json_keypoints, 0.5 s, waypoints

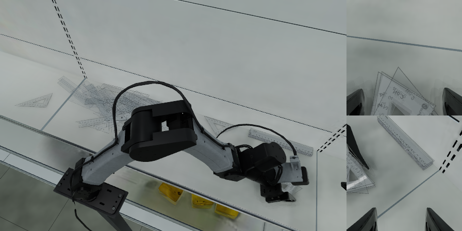R 262 -362 108, 46 66 -59, 81 -58 -1, 47. L 227 -234 29, 20 -83 -53, -97 -23 -1, 75. Camera -122 -1 725, 54 21 -82, 37 -93 0
{"right": {"points": [206.5, -440.6, 179.0, 234.7, -342.1, 108.0, 289.6, -381.3, 107.5]}, "left": {"points": [203.4, -134.4, 91.9, 181.1, -244.4, 28.3, 273.2, -222.9, 29.2]}}

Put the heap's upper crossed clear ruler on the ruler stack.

{"right": {"points": [206.4, -440.4, 179.2, 236.8, -343.5, 108.2, 287.3, -379.5, 107.8]}, "left": {"points": [204.0, -137.6, 117.0, 182.7, -251.1, 58.9, 275.9, -229.2, 61.0]}}
